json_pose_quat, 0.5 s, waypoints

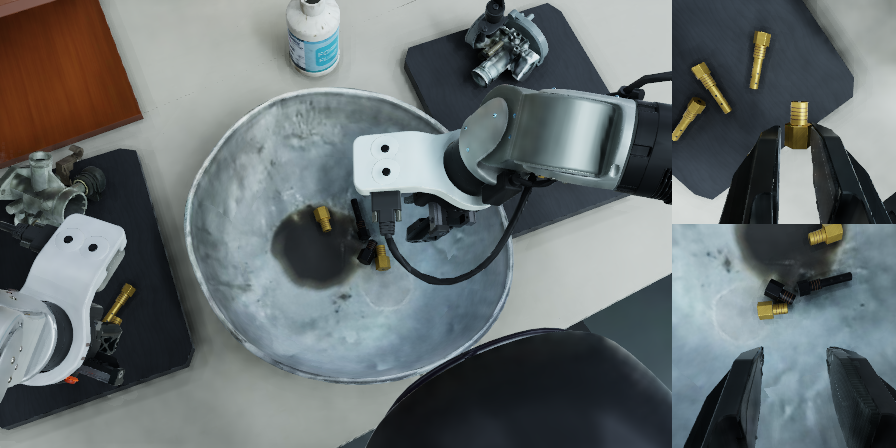R 287 -99 76, 13 34 -93, 93 -36 0, 33. L 285 185 88, 17 -18 -97, -67 -74 1, 14. Camera 83 60 690, 34 -14 -93, -38 -93 0
{"right": {"position": [0.287, -0.099, 0.076], "rotation": [0.106, -0.809, -0.558, -0.153], "gripper": 0.033}, "left": {"position": [0.285, 0.185, 0.088], "rotation": [0.051, 0.926, -0.358, 0.113], "gripper": 0.014}}

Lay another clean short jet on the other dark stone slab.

{"right": {"position": [0.281, -0.088, 0.059], "rotation": [0.101, -0.812, -0.557, -0.141], "gripper": 0.034}, "left": {"position": [0.286, 0.198, 0.070], "rotation": [0.040, 0.934, -0.339, 0.109], "gripper": 0.000}}
